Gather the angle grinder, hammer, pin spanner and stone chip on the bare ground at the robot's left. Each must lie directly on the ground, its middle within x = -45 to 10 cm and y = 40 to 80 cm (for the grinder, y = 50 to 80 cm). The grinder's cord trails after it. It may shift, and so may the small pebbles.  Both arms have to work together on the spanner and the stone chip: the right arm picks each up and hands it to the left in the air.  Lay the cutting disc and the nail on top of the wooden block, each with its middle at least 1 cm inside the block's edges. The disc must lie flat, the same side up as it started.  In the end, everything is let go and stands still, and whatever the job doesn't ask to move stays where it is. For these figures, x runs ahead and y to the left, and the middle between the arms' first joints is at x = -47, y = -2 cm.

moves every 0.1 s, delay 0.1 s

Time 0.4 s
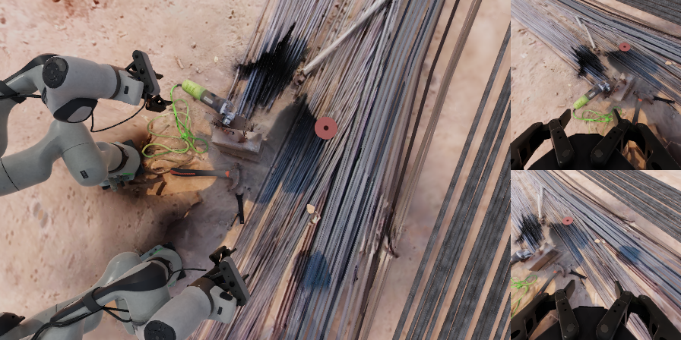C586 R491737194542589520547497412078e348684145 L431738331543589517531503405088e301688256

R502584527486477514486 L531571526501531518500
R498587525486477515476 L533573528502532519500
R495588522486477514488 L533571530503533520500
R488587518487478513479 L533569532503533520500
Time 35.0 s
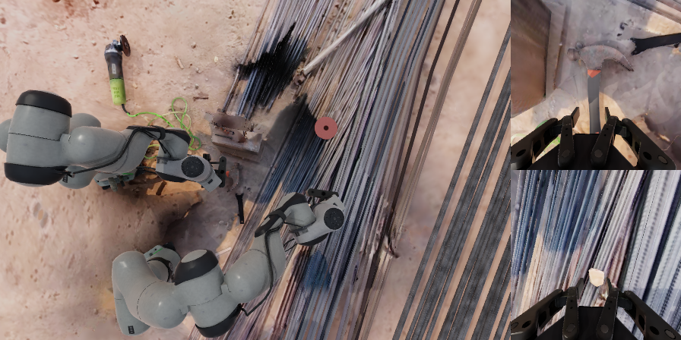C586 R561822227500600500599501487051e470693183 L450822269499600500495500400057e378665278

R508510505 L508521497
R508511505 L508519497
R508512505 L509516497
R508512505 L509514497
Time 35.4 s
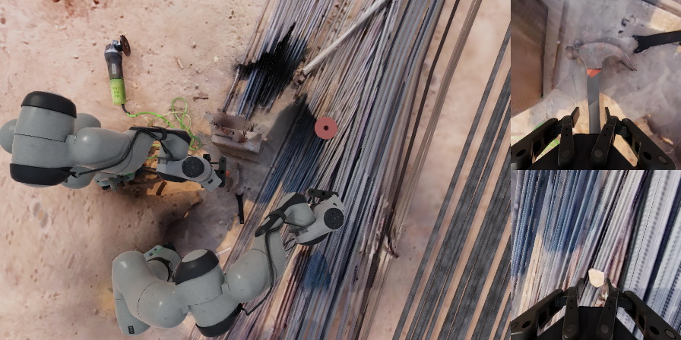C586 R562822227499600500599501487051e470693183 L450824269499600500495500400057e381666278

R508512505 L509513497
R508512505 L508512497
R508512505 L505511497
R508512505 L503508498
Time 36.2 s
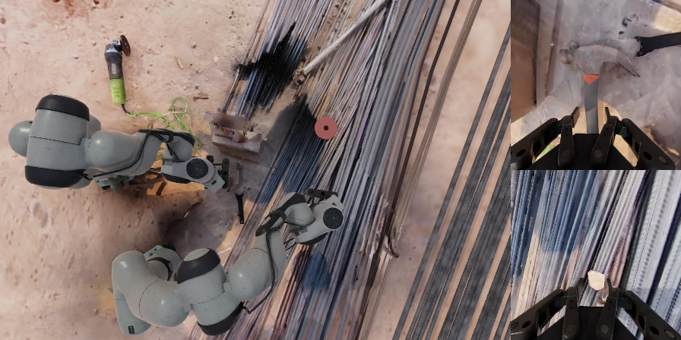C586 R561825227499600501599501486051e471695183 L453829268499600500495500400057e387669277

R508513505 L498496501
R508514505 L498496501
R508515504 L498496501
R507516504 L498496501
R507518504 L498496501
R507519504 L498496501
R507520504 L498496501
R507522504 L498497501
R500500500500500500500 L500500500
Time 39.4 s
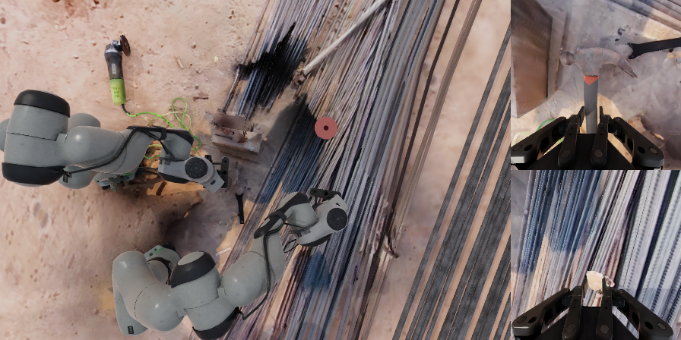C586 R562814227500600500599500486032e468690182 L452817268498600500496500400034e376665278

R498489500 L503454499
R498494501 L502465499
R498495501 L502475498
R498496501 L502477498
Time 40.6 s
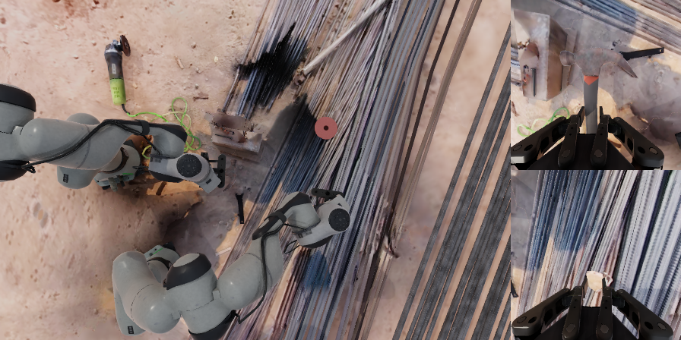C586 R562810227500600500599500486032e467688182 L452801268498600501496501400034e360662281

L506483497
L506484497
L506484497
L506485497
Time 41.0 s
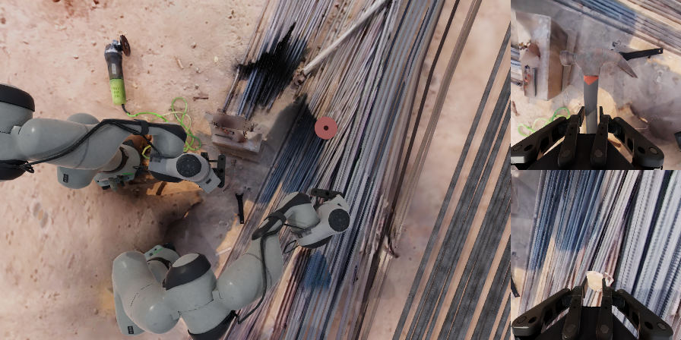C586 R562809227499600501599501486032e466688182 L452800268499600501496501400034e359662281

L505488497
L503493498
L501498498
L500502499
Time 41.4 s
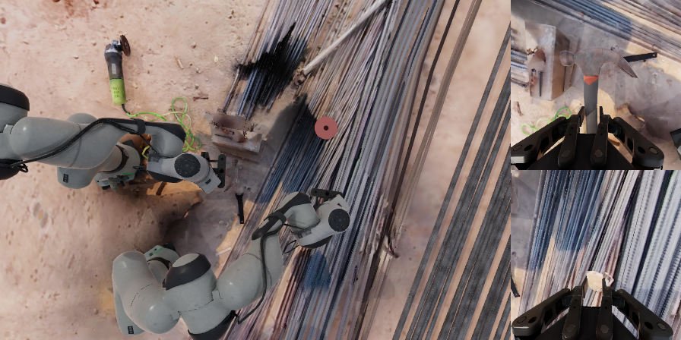C586 R562809227499600501599501486032e466688182 L453796268500600501496501400034e356662281

L500504499
L500504499
R493497507501503503490 L497504511
R485493515502506506490 L494505524499498501490
R470486528503511513490 L488505548499497501490
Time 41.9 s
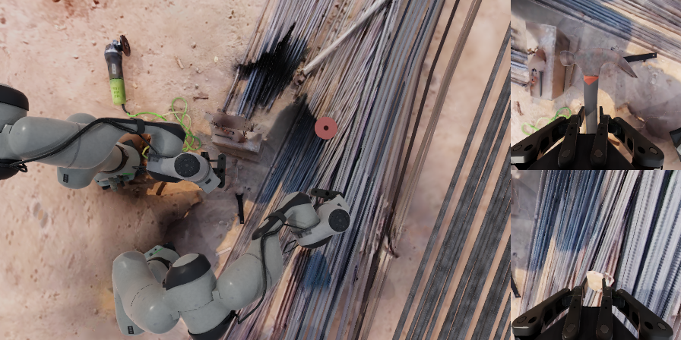C586 R561809228498600502599502485032e466687182 L453796268500600500496500400034e356662281

R458479540504515518490 L483506568499496500490
R451473551504519522490 L478505584500495500490
R449471556504521524490 L474503591500495499490
R448473557504522525490 L473501593501495498490
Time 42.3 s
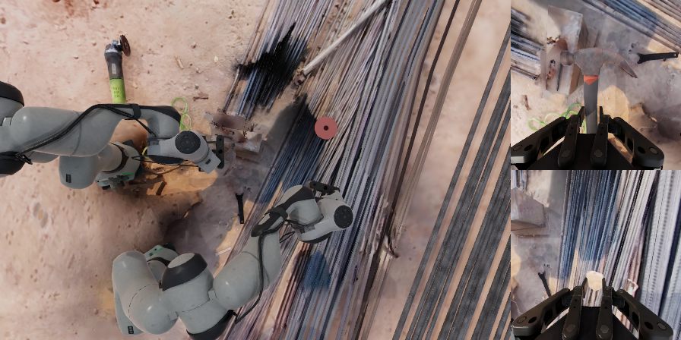C586 R547804238480598509594522473032e465686183 L450798286498600498503498400034e355662283

R449475556504522525490 L472500593502496498490
R449477555504522525490 L473500592503496498490
R449478554504523526490 L474501591503497498490
R449479554504523526490 L475502591503497498490
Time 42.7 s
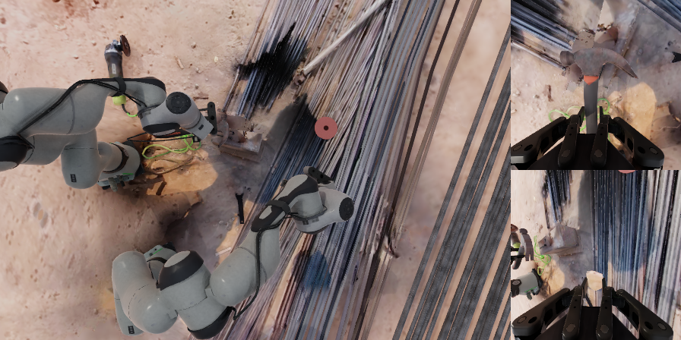C586 R530795256458588522577547458032e464686184 L442799314498600497512497401034e351662286

R448480554503523527490 L478502592503497498490
R446482553503522527490 L480503595504497499490
R444484551503522527490 L482506599504496501490
R443484550503522528490 L482510602505496502490
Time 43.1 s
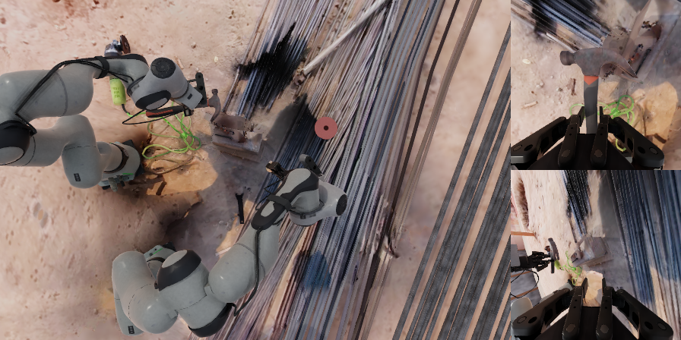C586 R513787273443573538551568448032e464686185 L434797338502600496518495402034e351662289

R443484548503522528490 L482513604505496503490
R444483547502523527490 L483515604504496504490
R445484547502523526490 L484515603503496503490
R444485547501523526490 L484515603503496503490
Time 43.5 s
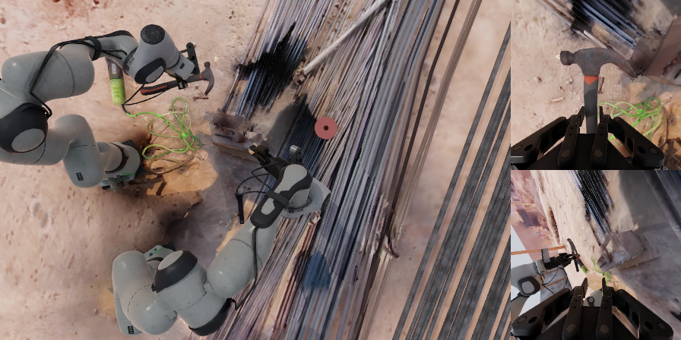C586 R498782288434553553522581447032e463685186 L428797362502600497524497403034e357663293

R444487546501523526490 L482515604502495504490
R444488546500522527490 L480515604502495505490
R444489545500522527490 L478515604501495505490
R444489545500522527490 L477515605501495505490
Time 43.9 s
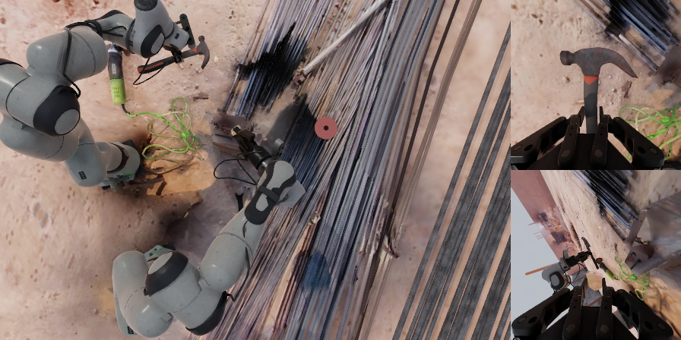C586 R479775307437528573483586453032e459682187 L423798392504600498532497405034e373667304

R445490546501521527490 L476515605501495505490
R447491543501519525490 L477521600501495505490
R450493540501518523490 L479527594501496505490
R461496532501514518490 L485543573501498504490
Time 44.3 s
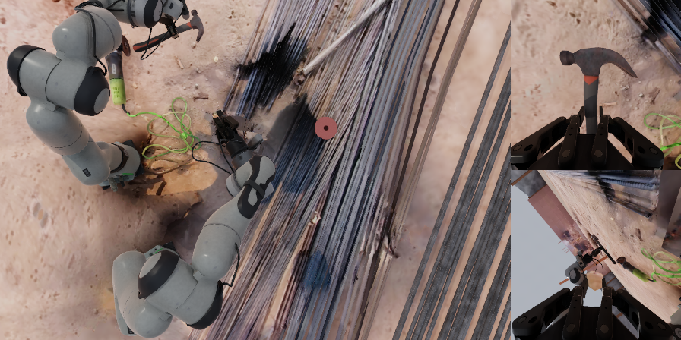C586 R462770322450508586450579464032e457680189 L416799419503600499539498408034e384676317

R470499526500510514490 L489557554500500504490
R484501516500506509490 L493564533500501504490
R495503510499503505490 L495565520500502504490
R501504506499502503490 L495555515502502503490
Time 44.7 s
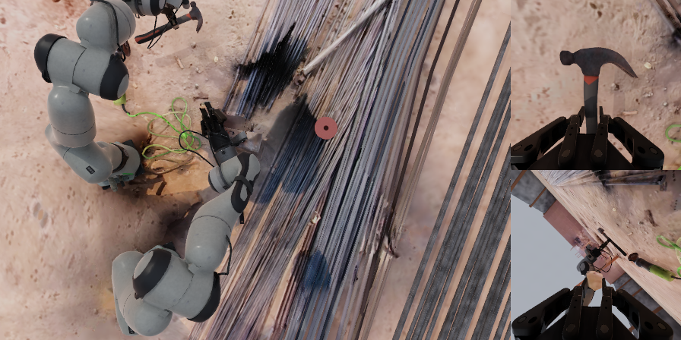C586 R453768329458501591437572471032e455680191 L414812432502600497541497409034e390687329

R502504505 L495546514503502502490
R501503505 L493535513503502502490
R500503505 L491528513503502502490
R500503505 L490520513503502502490
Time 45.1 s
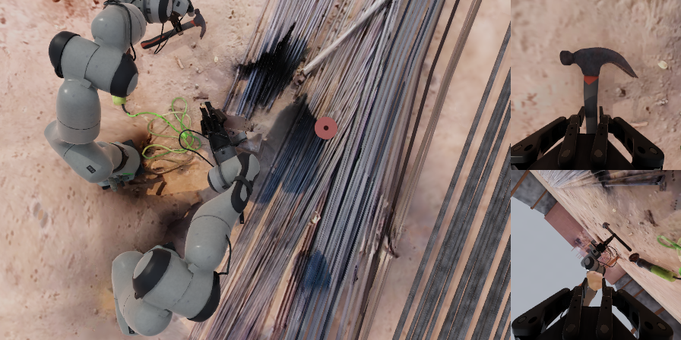C586 R453768329459501591436572471032e455680191 L415823432501600497541496409034e393693333

R500502505 L490515513503502502490
R501501504 L490512512503502502490
R503499504 L490511511503502502490
R503499503 L490511511503502502523
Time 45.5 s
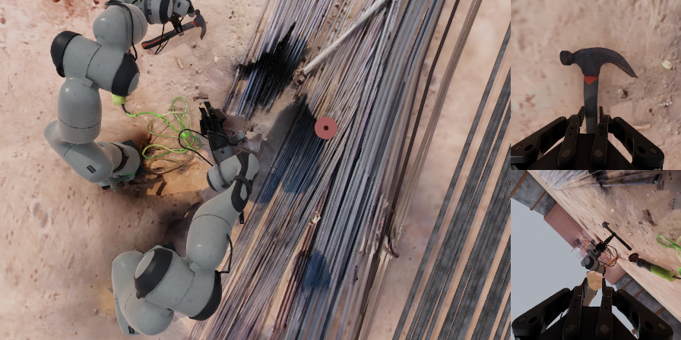C586 R452769330460501591436571471032e456680192 L415825432501600497541497409034e394695334

R503498501 L490510510502502502523
L490496508502501502523
L492481506501501502518
L496465492497502499505
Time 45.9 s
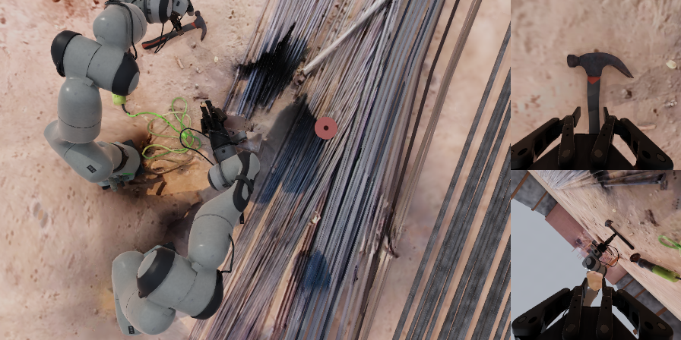C586 R454769331460500592435570471032e457681192 L415824436502600499540499409054e393694334

L499451476493504497500
R498500499 L504451456486508490500
R498501499 L507456443481511485500
L510466432477513480500
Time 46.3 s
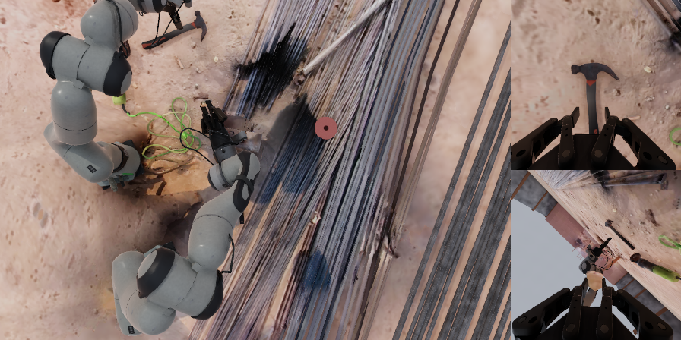C586 R454769331460500592435570472032e457681192 L418810433508599493536491407057e389689332

L512475427475513478500
L514481424475513477500
L516482424475513477500
L517482425475513477505
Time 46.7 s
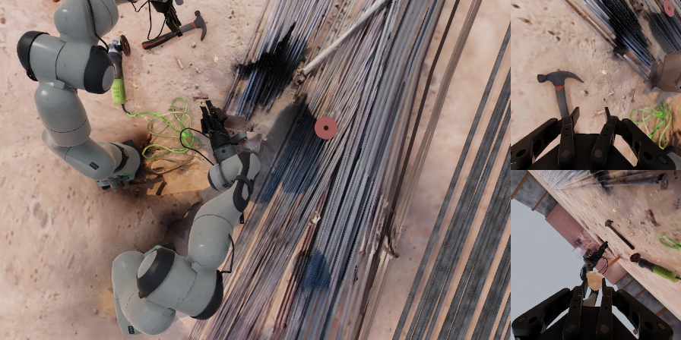C586 R454769331460500592435570472032e457681192 L422799418526592471520466408057e381684330

L518480425475513477505
L517479427475512478507
L517478428475512478500
L517479429475512478500
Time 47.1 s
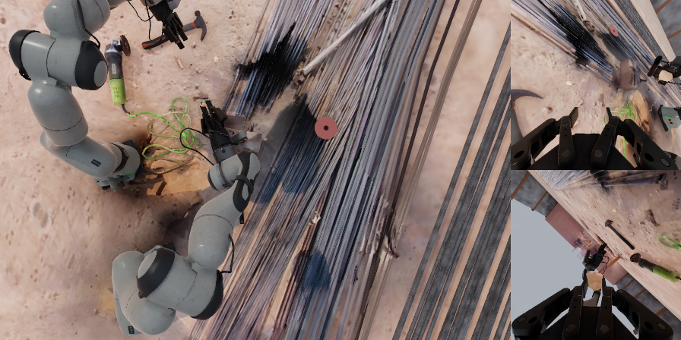C586 R454769331460500592435570471032e457681192 L430789396543570443492440420063e376683332

L517480430475513478500
L517483431475513478500
L517486432474513479500
L517488433473513479500
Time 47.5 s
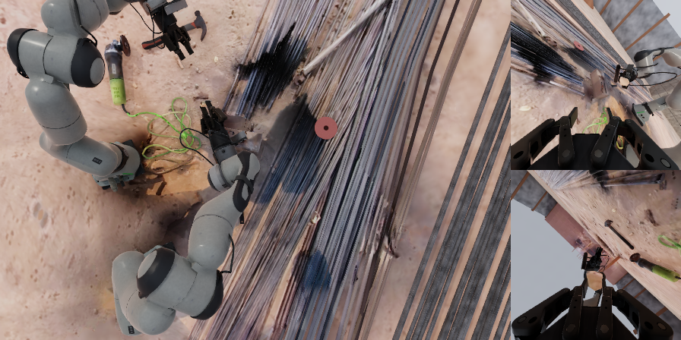C586 R453769330460501592435570471032e457681192 L437778377548544424465430438064e375684334

L517489433473513479500
L517492435475511481500
L516495437477510483500
L517499436483506490500
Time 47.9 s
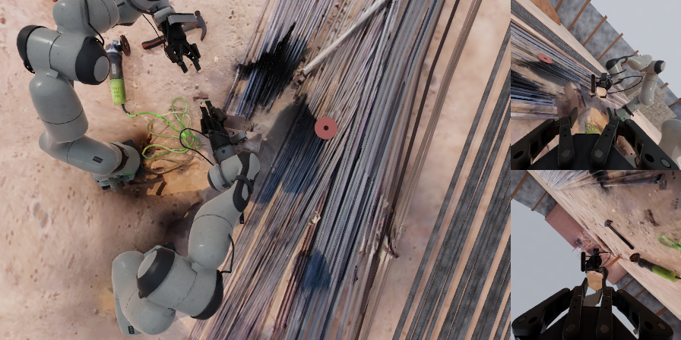C586 R453769330460501592435570471032e457681192 L444771359543514411441430461064e376688338

L518501435488504496500
L515503440493501501500
L511504445496500503500
L505506459499499505500
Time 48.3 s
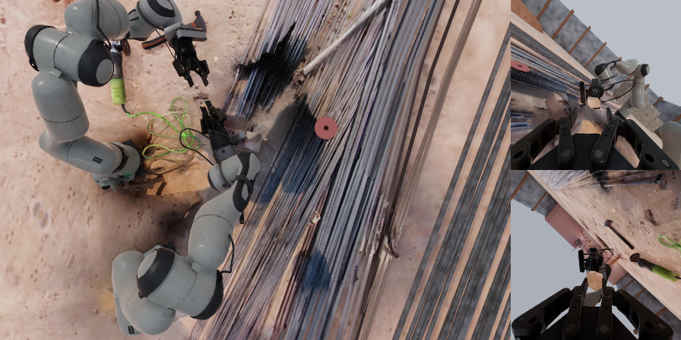C586 R453769330460501592435570471032e457681192 L451769345538499408432432472064e379689337

L499507471500499505500
L495508481500499505500
L494509486499499505500
L495511487499499505500
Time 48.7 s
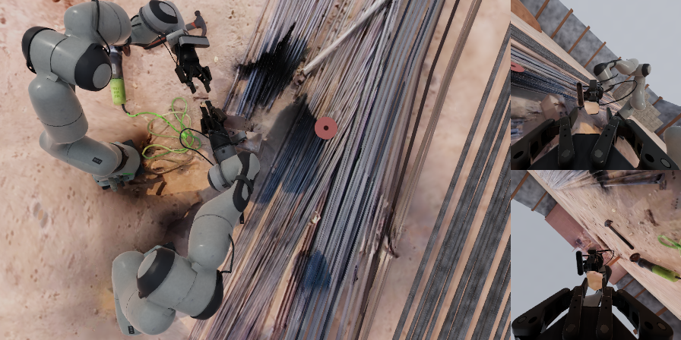C586 R453769330460501592435570471032e457681192 L452768339538499408432432472064e379686334

L495511487499499505500
L495510488499499505500
L496506490499500504500
L497502493
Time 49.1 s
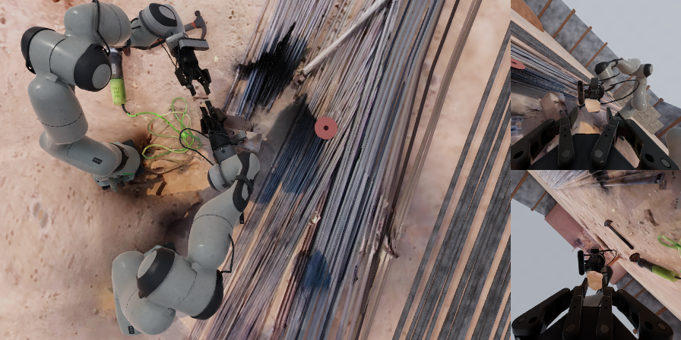C586 R453769330460501592435570471032e457681192 L452770338539499408434431472064e379685334

L498500497
hold
hold
hold
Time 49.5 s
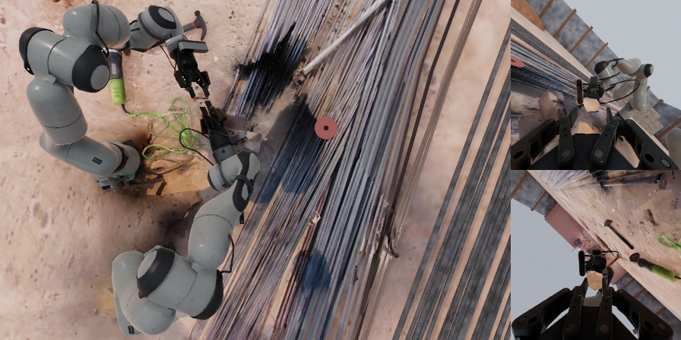C586 R453769330460501592435570471032e457681192 L451770336539500408434430472064e379684333

L499502501
L499502501
L499502501
hold
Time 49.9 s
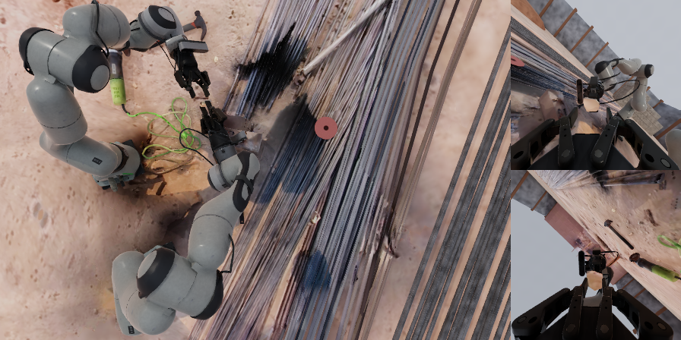C586 R453769330460501592435570471032e457681192 L451770336539500408435429472064e379684333

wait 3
L503501495
L507500488
L510500482
L513499477
L513497475
L513495475
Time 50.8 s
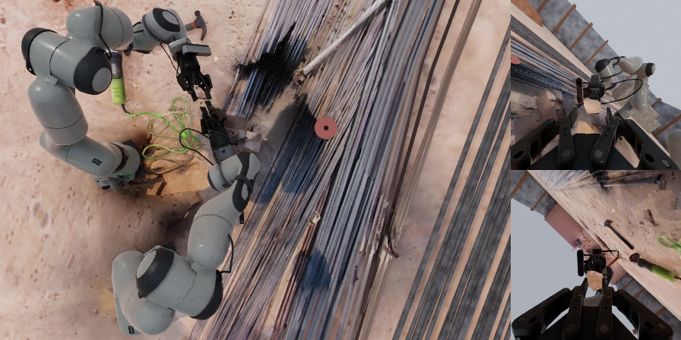C586 R453769330460501592435570471032e457681192 L453771332537501407435429474064e381684332

L511493482499496499500
L509492489499495498500
L507492495499495498500
L506492497499495498500
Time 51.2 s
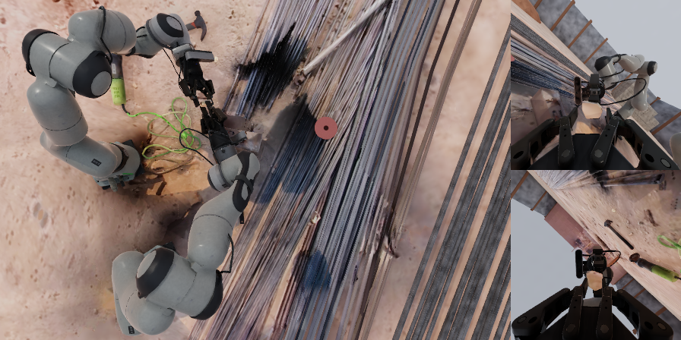C586 R453769330460501592435570471032e457681192 L454772327535501406435428474064e381683330

L507492498499495498460
L506493498499495498460
L505494498499496498460
L502495498499498499460
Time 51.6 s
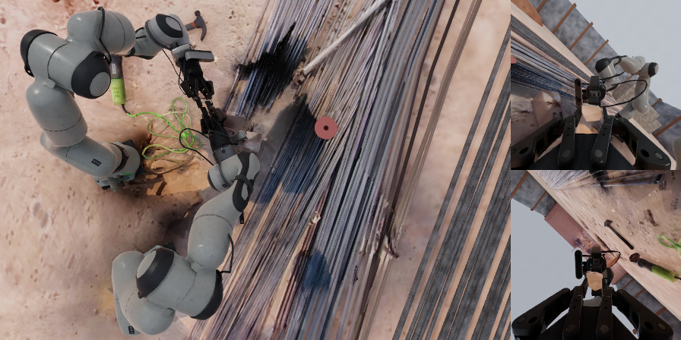C586 R453769330460501592435570471032e457681192 L456771327538501407435429473044e381682329

L502496499499499499461
L502496499499499499461
L502497499499500499461
L501497499
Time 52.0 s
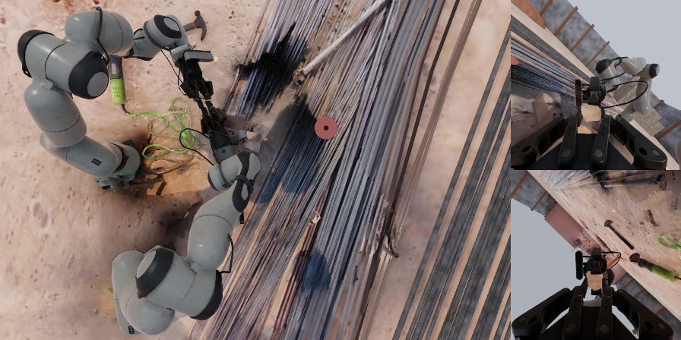C586 R453769330460501592435571471032e457681192 L456770327540501408436429472040e380681328

L501497499
L501498499
L501498499
R499501500500500500518 L501498499
R499501500500500500518 L501498499
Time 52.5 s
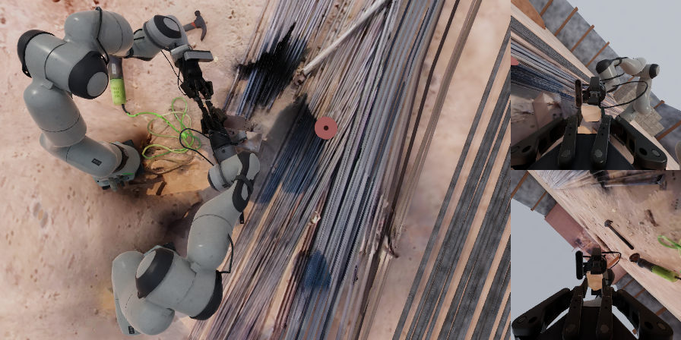C586 R453769330460501592435571471032e456681192 L456770327540500408436429472040e380681328

R499501500500500500518 L501498499
R499501500500500500514
L497501502
R502500500 L495502504
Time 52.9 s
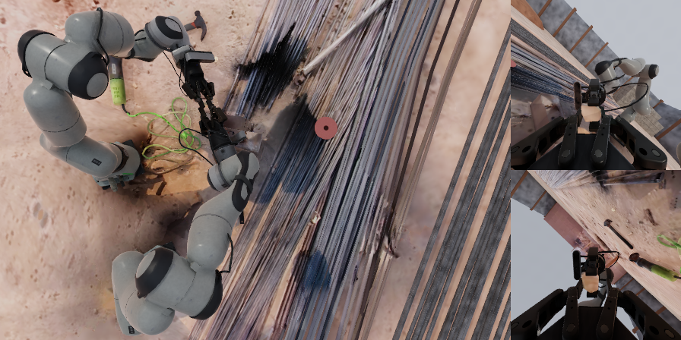C586 R453769330459501591435570471050e456681192 L457769326539499408435429473040e380681328

R502500500 L495502504
R502500500 L495502504
R502500500 L496502503
R502500500 L497502501
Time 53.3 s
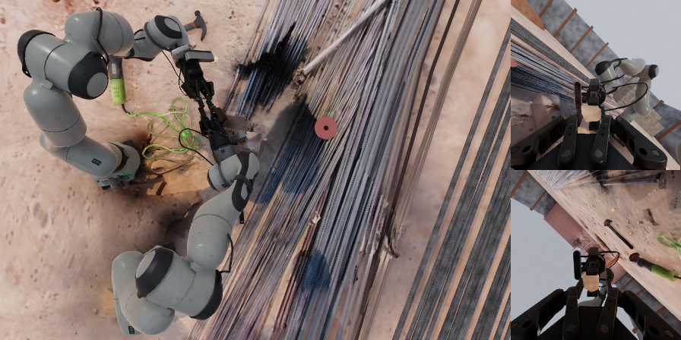C586 R453769330459501591435570471050e456681192 L457769326540499408435429472040e380681328

R502500500 L498502500
R508500488 L493502511
R513500476 L488503523
R521501454500499499500 L478509537505500503490
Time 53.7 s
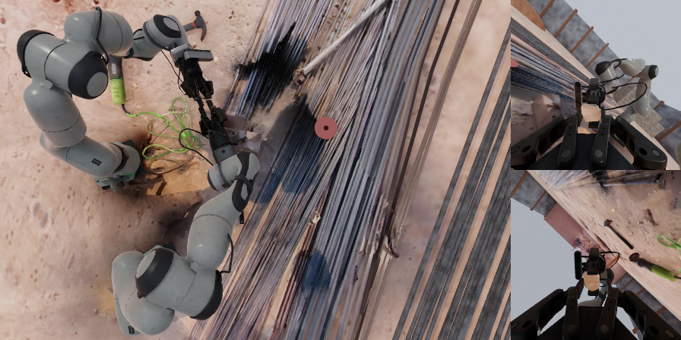C586 R453769330460501592435570471050e457681191 L456769328540499409435429472040e379681329

R525502435500497497500 L471516547510500507490
R523503431499490490500 L468524546517498513490
R518504435497484482500 L469529541522496518490
R513505444496480477500 L471533534527495521490
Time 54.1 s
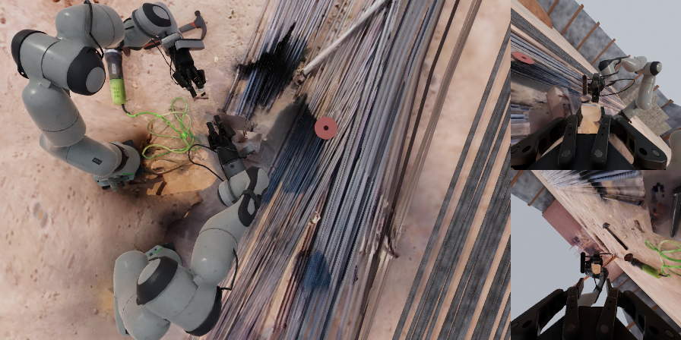C586 R461772314455503589441574468050e457678185 L448773340543511410441429463040e377681329

R509505452496478474500 L471531527529494523490
R508505457496477473500 L469530522530494523490
R510505458496476473500 L467530519530493524490
R512506457497476473500 L466531519530493524490
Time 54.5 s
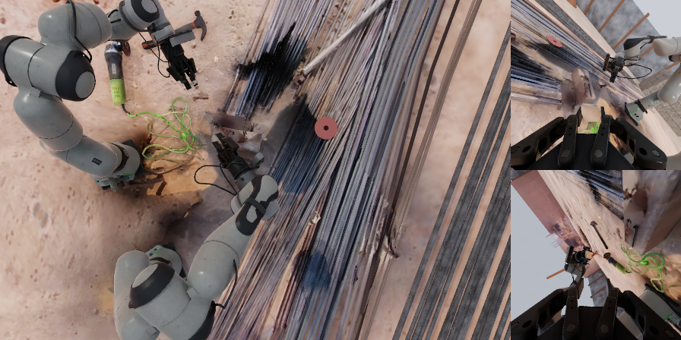C586 R464776297439520577470584454050e453675181 L439782351543543420458431441040e373675322

R513508457498476472500 L466531520530493523490
R514509457499476472500 L465531521530493523490
R513510457499476472500 L465531522530493523490
R513511457499475472496 L465530522530492523490
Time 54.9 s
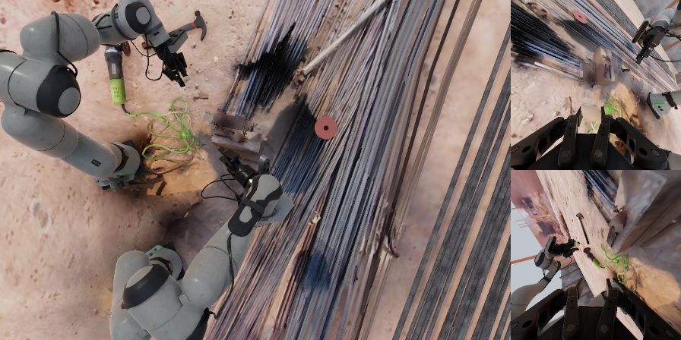C586 R467779285432539562501585448050e450673180 L431790357537569438475442422040e369669312

R513512457499475472500 L466529523531493522490
R513512456498474472495 L468527522531493522490
R513513456498475472500 L470525522531493521490
R514514456498475471500 L475522519530493520490
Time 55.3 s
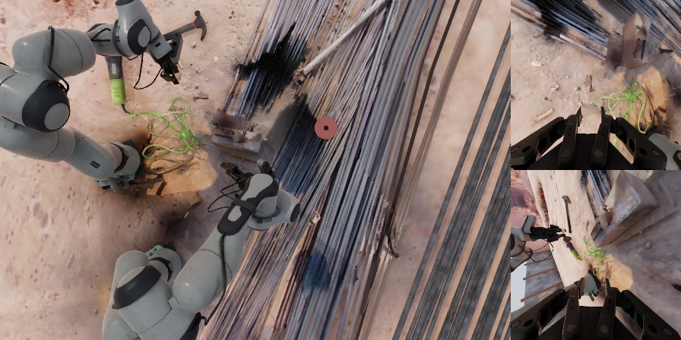C586 R471785269432561541540577451046e445669180 L419802366519593467495468405040e365665302

R515517456498475470500 L480520517530494520490
R513520454498475470500 L483526516523496514490
R512520453498475470500 L486533516516497508490
R512521452498474470500 L492540512509499503490
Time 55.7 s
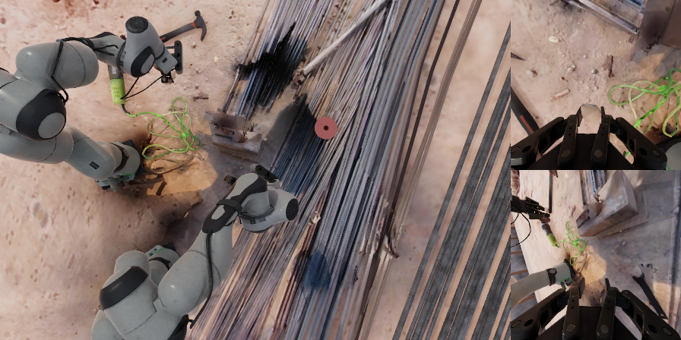C586 R476791256444579524570561462045e439666180 L411810371501600494506493400040e365664299

R513521451498474470500 L495549511505500502490
R513520451498474470500 L500549511503501502490
R513519451497474470500 L502547510
R512520453497474470500 L504538510
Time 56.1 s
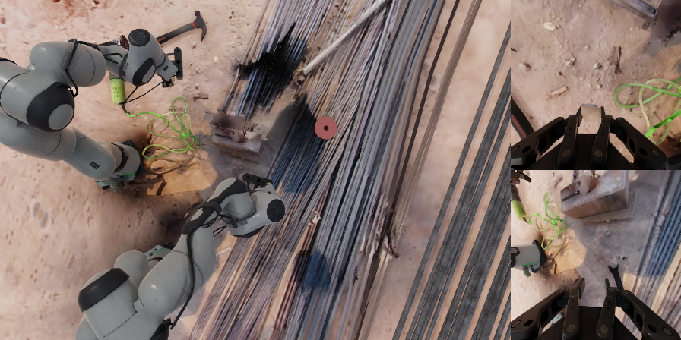C586 R481799242464593510591537481045e430662180 L408820372500600498507498400040e369666305

R511520456497474470500 L506530511
R508521463497476473496 L507518512
R506521468498479476500 L508511512
R505527475499485484500 L509506512
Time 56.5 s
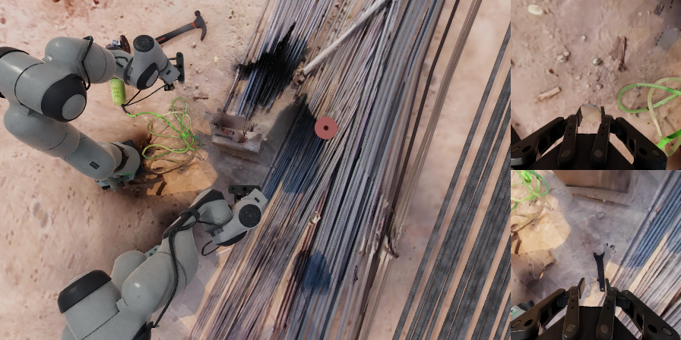C586 R484806231487599502599513500045e422660179 L407828371499600498507498400040e373669311

R505534480500491491500 L508505511
R505536488500495496500 L508504510502501500520
R506538497 L508503510502501500520
R505530504 L507493508501501500520
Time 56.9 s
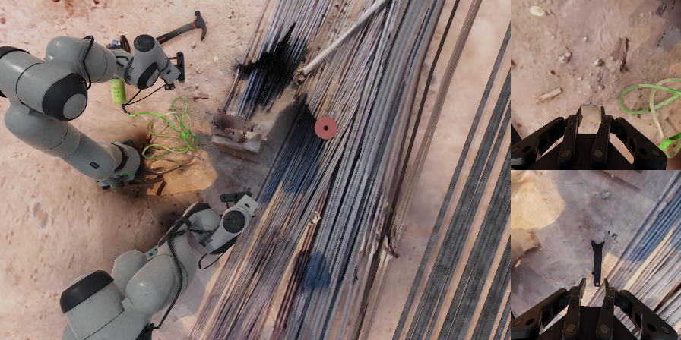C586 R485815222501600498599499513041e424660179 L408828372499600498507498400042e373670311

R504521508 L505483506501501500516
R505511509 L503468502
R507504510 L501453499
R508501509 L500449497
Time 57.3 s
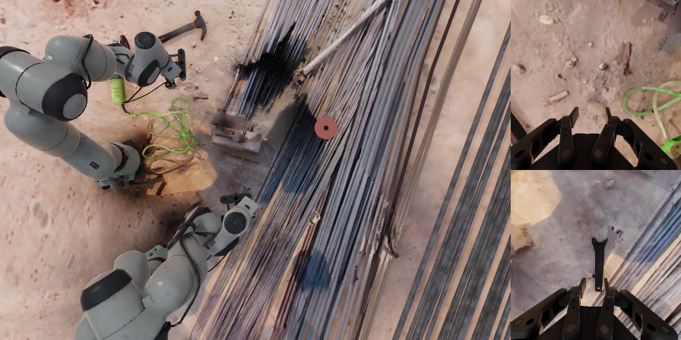C586 R484821222500600499599501513041e431662179 L409825375500600500506500400060e372669310

R508501509 L498449495
R506502507 L497463494
R503503506 L495478493
R501504503 L494490492
